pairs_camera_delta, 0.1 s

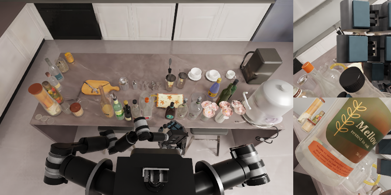R 125 267 1210, -90 -15 42, -39 73 -56, 72, tips -111 -51 140, -136 -145 138, -101 -152 138, -77 -171 130. L 118 188 1127, -41 -64 66, 91 -31 26, 0, tips -115 71 126, -106 108 121, -53 85 95, -32 104 89. Camera 1364, -1 -55 -83

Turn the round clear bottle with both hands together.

R: position x=+1 y=-2 z=+1 rotation rx=+0.0 ry=+0.0 rz=-0.1 grip=-29 thumb thumb_x=+0 thumb_y=+3 thumb_z=+1 index index_x=+2 index_y=+3 index_z=-2 middle middle_x=+5 middle_y=+7 middle_z=-2 ring ring_x=+22 ring_y=+31 ring_z=-9 | L: position x=+2 y=-1 z=-2 rotation rx=+0.8 ry=+0.3 rz=+0.4 thumb thumb_x=+0 thumb_y=+0 thumb_z=+0 index index_x=+0 index_y=+0 index_z=-1 middle middle_x=+0 middle_y=+0 middle_z=+0 ring ring_x=+0 ring_y=+0 ring_z=+0
